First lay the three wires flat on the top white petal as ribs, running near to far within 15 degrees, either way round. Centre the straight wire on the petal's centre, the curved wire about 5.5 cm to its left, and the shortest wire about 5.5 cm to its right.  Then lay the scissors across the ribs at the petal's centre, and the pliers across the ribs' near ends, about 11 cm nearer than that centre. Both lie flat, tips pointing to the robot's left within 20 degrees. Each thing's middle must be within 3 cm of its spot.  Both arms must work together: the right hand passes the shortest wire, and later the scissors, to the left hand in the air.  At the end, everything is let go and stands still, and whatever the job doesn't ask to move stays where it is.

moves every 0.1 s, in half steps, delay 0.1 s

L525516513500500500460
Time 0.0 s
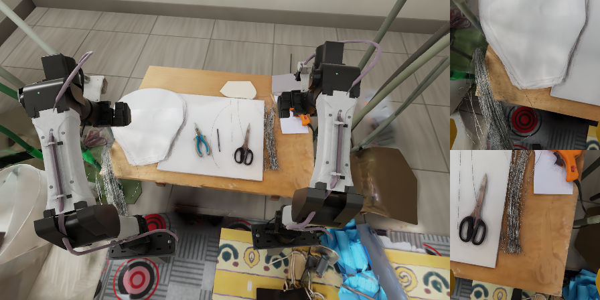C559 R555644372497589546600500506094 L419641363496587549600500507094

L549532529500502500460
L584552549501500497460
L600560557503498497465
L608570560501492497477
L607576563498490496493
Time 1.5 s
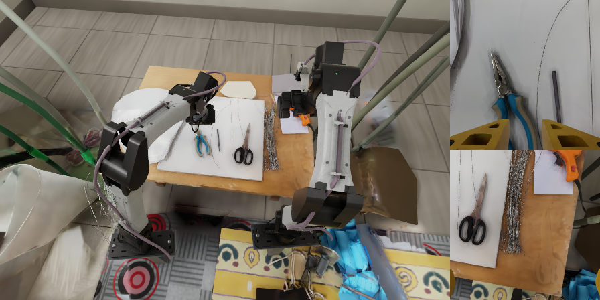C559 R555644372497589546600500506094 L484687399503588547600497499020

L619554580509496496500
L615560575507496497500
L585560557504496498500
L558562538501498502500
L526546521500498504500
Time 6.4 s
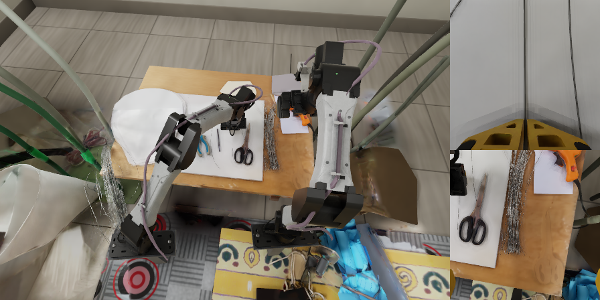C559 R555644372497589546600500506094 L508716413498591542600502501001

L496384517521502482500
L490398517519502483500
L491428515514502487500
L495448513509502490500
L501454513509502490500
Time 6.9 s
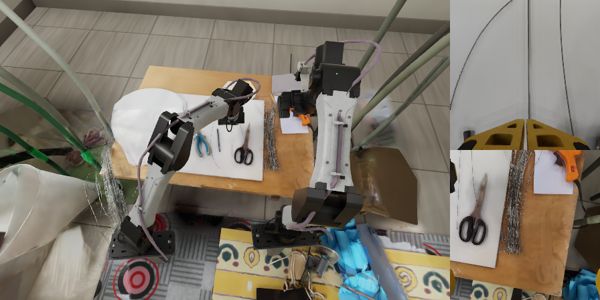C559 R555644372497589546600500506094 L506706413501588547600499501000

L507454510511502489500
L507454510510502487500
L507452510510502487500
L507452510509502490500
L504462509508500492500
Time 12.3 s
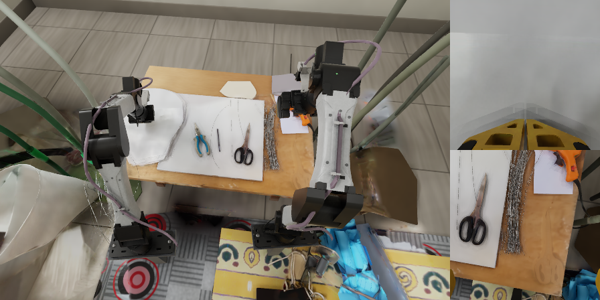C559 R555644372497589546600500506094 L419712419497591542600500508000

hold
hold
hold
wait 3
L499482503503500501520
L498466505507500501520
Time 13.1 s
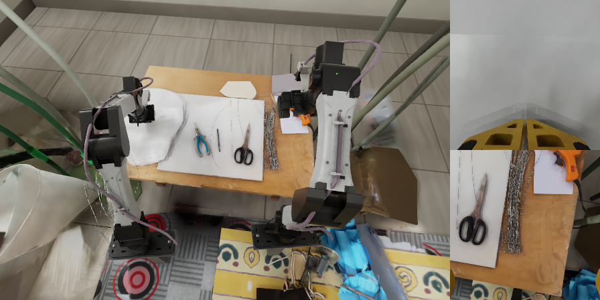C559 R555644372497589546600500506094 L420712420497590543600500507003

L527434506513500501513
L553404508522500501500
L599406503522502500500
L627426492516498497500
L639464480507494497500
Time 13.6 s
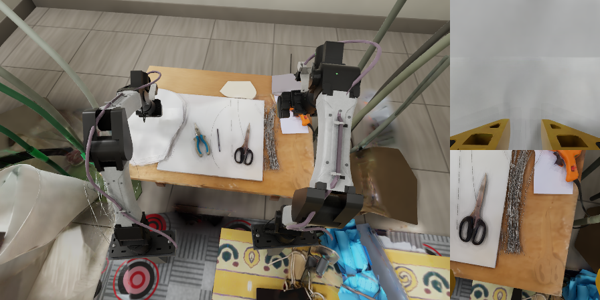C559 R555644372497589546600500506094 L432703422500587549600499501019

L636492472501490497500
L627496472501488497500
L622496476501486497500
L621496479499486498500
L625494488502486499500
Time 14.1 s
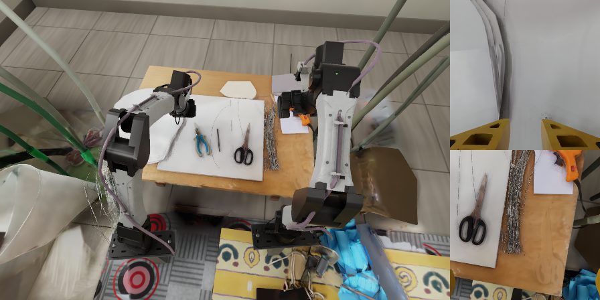C559 R555644372497589546600500506094 L466700418506586550600496495019

L626498494504486498500
L626500494504486498500
L623504493502484499500
L622504496502484499500
L582526498499484503500
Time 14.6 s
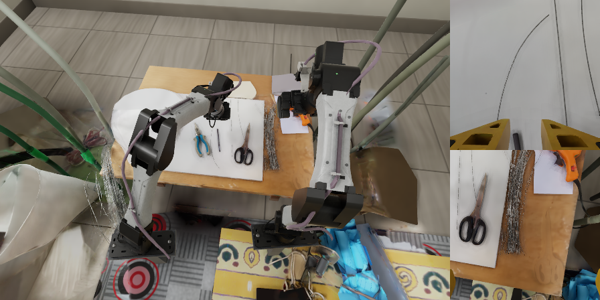C559 R555644372497589546600500506094 L499701415509587549600494493019

L544548501496484506500
L502552504495484509500
L482544508497486508500
L479520507501488506500
L482502508502490506500
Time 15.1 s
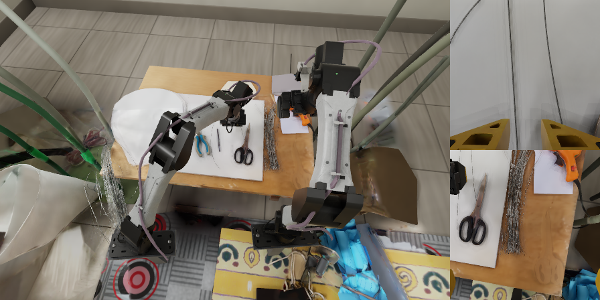C559 R555644372497589546600500506094 L509710413506589545600496495019

L482498508504490505500
L482498508504490505500
L482500508504490505500
L482500508503490503500
L485500506502492504500
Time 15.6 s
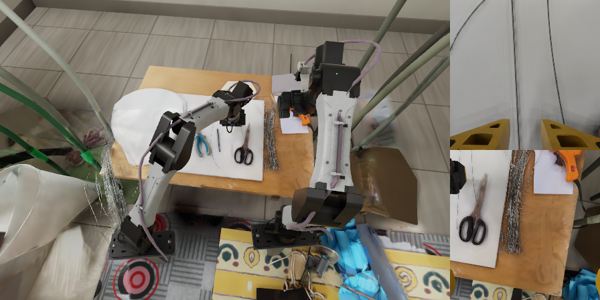C559 R555644372497589546600500506094 L509710414505589545600497496019

L488502503501494502500
L491502504
L492502501
L496502500
hold
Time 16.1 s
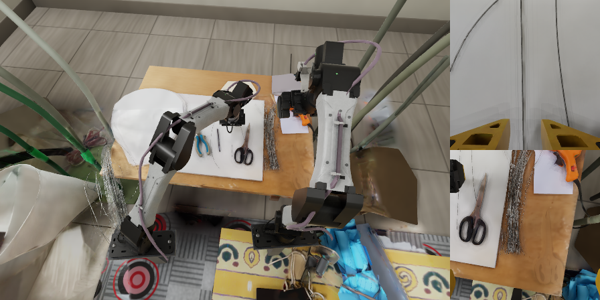C559 R555644372497589546600500506094 L508709414503589546600497499019

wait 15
L501514497498500501500
L501528493495498504500
L501536493493500505500
L499544494493500505500
L498542494493498505500
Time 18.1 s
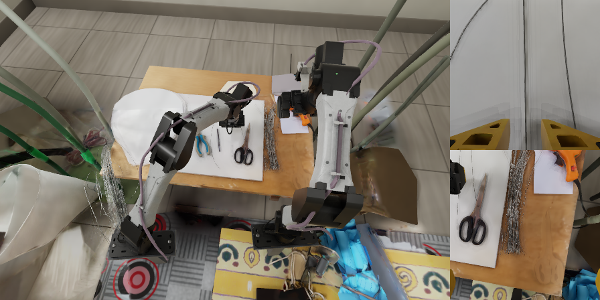C559 R555644372497589546600500506094 L507712413501590544600499499019

L498534494495498504500
L500524496
L501518497
L501514497
L499514498
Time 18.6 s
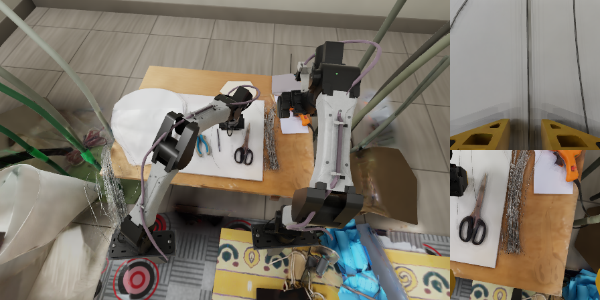C559 R555644372497589546600500506094 L507716413500591543600500499019

L499514498
L499514498
L500512500
L500510500
L500510500
L498510501499500503481
L498510501499500503481
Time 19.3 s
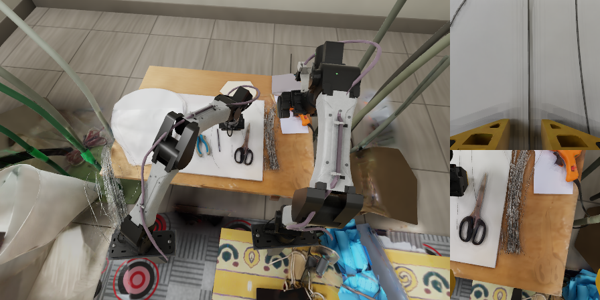C559 R555644372497589546600500506094 L507716413500591542600500500012

L499510498499500503495
L499510498
L499510498
L497510499
L499510498
L499510498
L497510499
L499508498
L499510498
L499508498
L499508498
L499510498
L500498500500500500500
L501488502503500497500
L504466505507502495500
L505442507509502492500
L502416510515502489500
L501392513518502486500
L492390512518502486500
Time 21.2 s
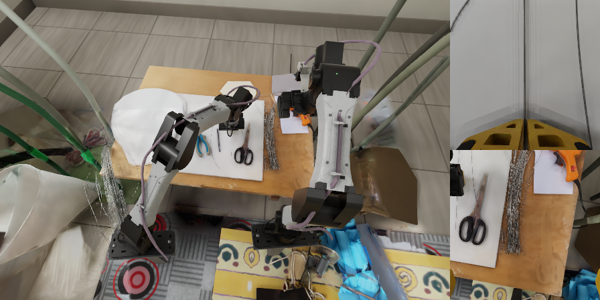C559 R555644372497589546600500506094 L507716413500590543600500500001

L486390513518502486500
L487404514516502487500
L490418513513502490500
L499428509511504491500
L505430507511506491500
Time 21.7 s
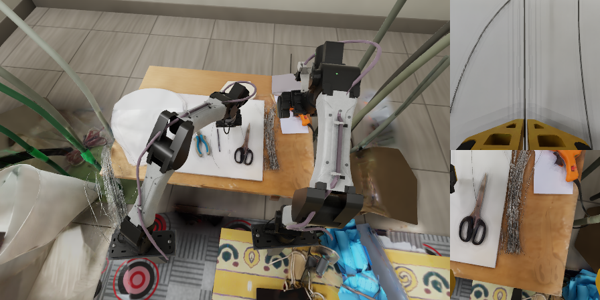C559 R555644372497589546600500506094 L504711414501589546600498502001

L505430507511506491500
L505430507511506491500
L505432507511504489500
L505444507509502492500
L502466506506502493500
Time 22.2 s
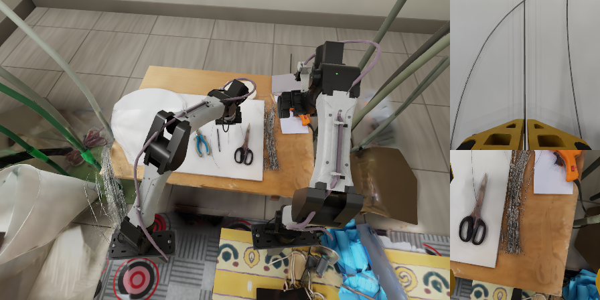C559 R555644372497589546600500506094 L505705414504587549600496500001

L503492501
L499506498
L499508498
hold
hold
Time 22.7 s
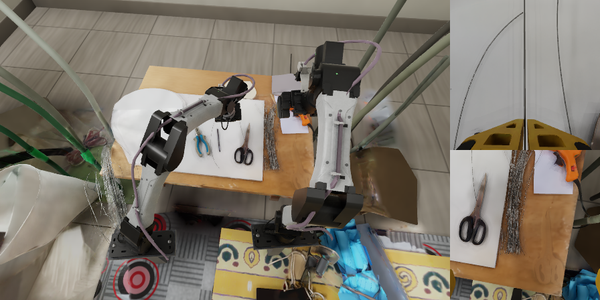C559 R555644372497589546600500506094 L505702414506586550600494499001

hold
L464500502501498502500
L431500506
L378494509500496504500
L349482514
L336478513502498506500
L340482512
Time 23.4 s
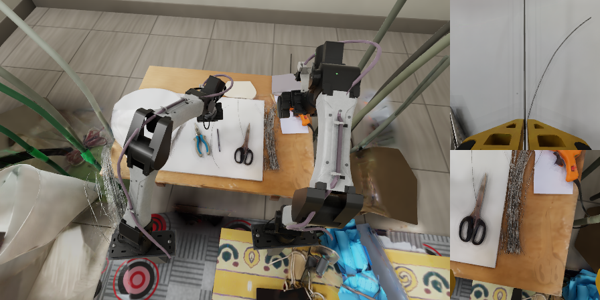C559 R555644372497589546600500506094 L483703416502586550600495504001

L345488509501504506500
L346494507500506504500
L346494507500508504500
L347492509500508504500
L352490509500508504500
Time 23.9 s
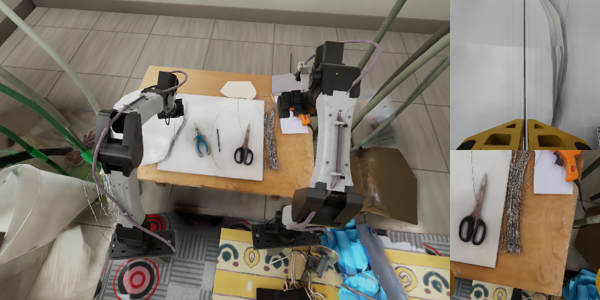C559 R555644372497589546600500506094 L446701419497586550599498510001

L354492510502510504500
L400520506494510502500
L441548505489512500500
L486558508487512499500
L509566507486510497500
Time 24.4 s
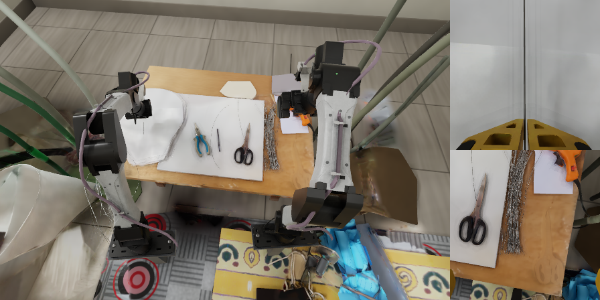C559 R555644372497589546600500506094 L419703419494588548599501511001

L512548508490508496500
L510532509492504497500
L511524511495504498500
L509522511
L509518511
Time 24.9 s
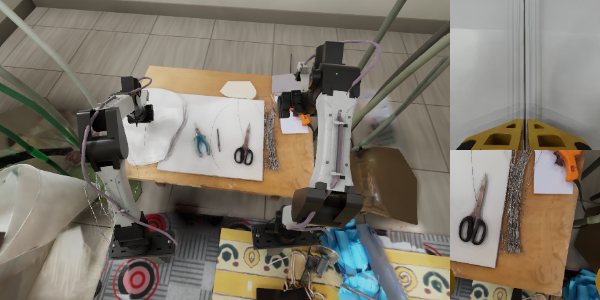C559 R555644372497589546600500506094 L419710418496590544600500508001

L509516511
L509516511
L509516511
L509516511
L508512508
L504506505
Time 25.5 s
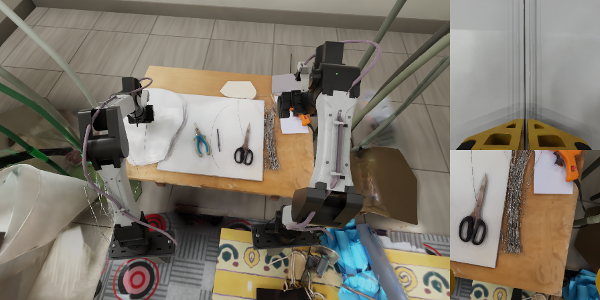C559 R555644372497589546600500506094 L419712419496590543600500508001

L503500503
L503500503
hold
hold
hold
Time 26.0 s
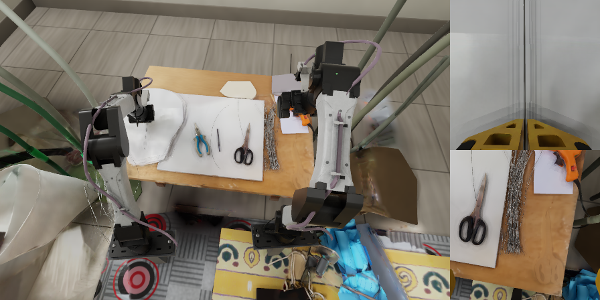C559 R555644372497589546600500506094 L419712419497590543600500507001

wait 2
L502500499500500500520
L502498499500500500520
L501478502504500500513
L501460506509500501500
L535428511516506502500
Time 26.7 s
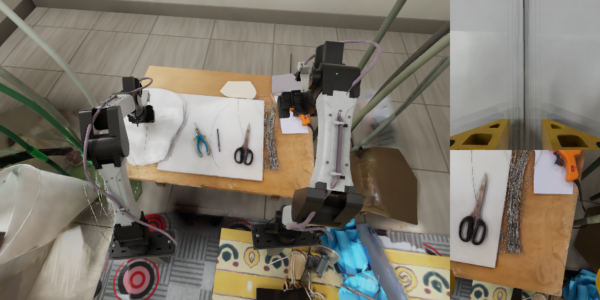C559 R555644372497589546600500506094 L419712419497591542600500507020

L571400513524510501500
L621404514524516501500
L650426506519518498500
L658462498510516498500
L654484493506514498500
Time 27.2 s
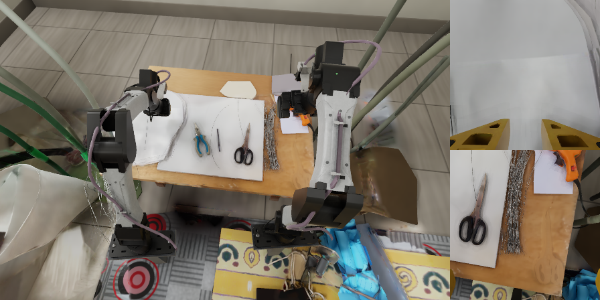C559 R555644372497589546600500506094 L442702421505587550600499492020

L646484496506512499500
L647484503506510499500
L647492507506510499500
L645504504503510501500
L601532498495504504500
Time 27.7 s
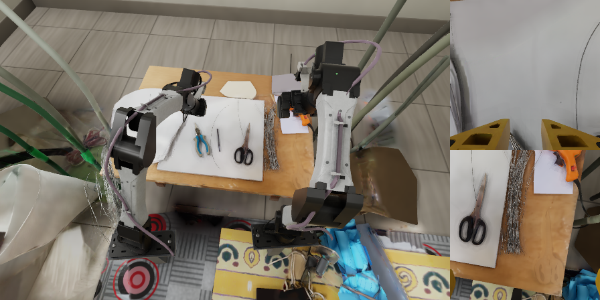C559 R555644372497589546600500506094 L478700420516585550597497474020

L563552499492498506500
L516554502492492506500
L491546504494490507500
L484520504498490505500
L487504505502490504500
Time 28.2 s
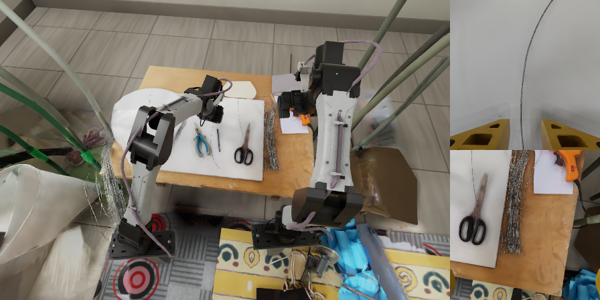C559 R555644372497589546600500506094 L491709419517588544595497469020

L488498507503490503500
L488498507503492503500
L488498507502492504500
L490498507502492504500
L490498507503492501500
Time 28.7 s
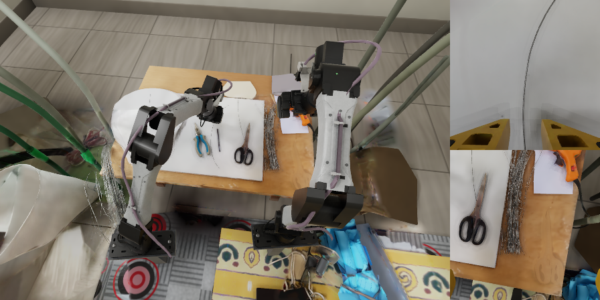C559 R555644372497589546600500506094 L490710419515589544596498471020

L493500503
L494502501
L496502500
hold
hold
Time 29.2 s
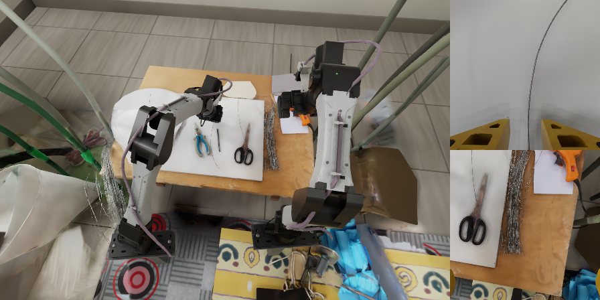C559 R555644372497589546600500506094 L490709420513588545596499473020

hold
L497504497
L498504496
L498504496
L498504496
L498502496
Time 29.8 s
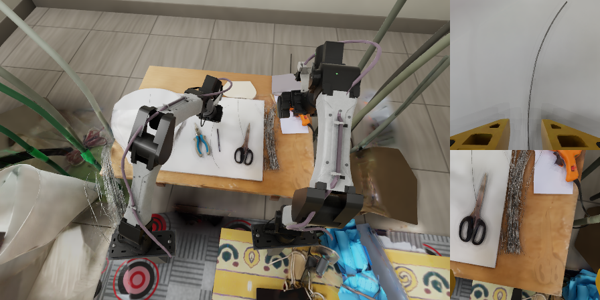C559 R555644372497589546600500506094 L490709420514588545596499473020

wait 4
L503512497496502502500
L505524491494504502500
L502534490493504503500
L502546488491502504500
L502550488489502505500
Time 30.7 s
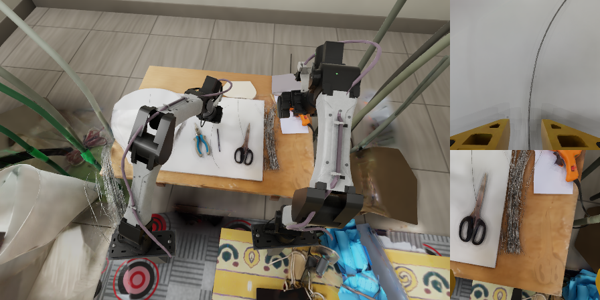C559 R555644372497589546600500506094 L489711419513589544596499473020

L502548488489502505500
L502532490493502503500
L504520494
L504514494
L504514494
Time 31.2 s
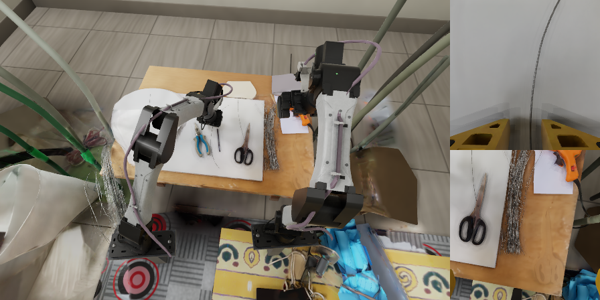C559 R555644372497589546600500506094 L489716418512590541596500473020

L504514494
L504514494
L504514494
L505510496
L503508497
L503508497
L503508497
L503508497
L503508497
L503506497
L503506497
L501506497
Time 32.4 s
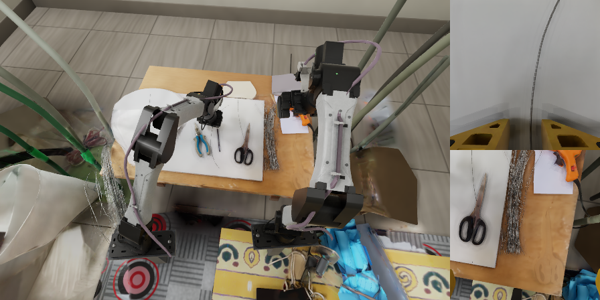C559 R555644372497589546600500506094 L489716418511590541596500473020

L502506499
L506506498498502501480
L509506496498502501480
L508506494
L505506496
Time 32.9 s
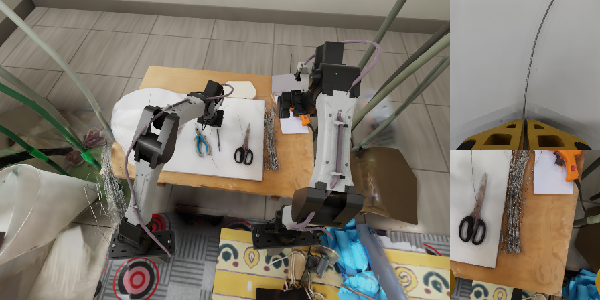C559 R555644372497589546600500506094 L489716418511590541596500473001

L505506496
L505506496
L505506496
L505506496
L505506496
L505506496
L509502496498498501500
L514496496500496500500
L514490498
L511484500502494499500
L507460506508494494500
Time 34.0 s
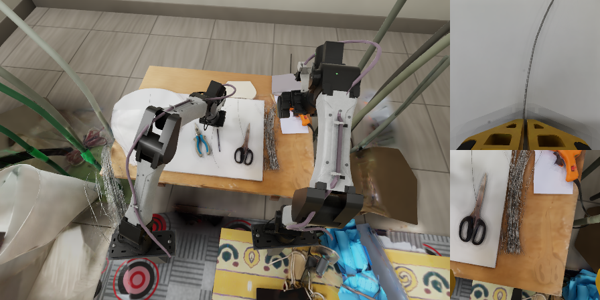C559 R555644372497589546600500506094 L492716418511590541596500473001

L505440513514496492500
L497414514518496490500
L494386518521496489500
L484384520521496489500
L473386523521496489500
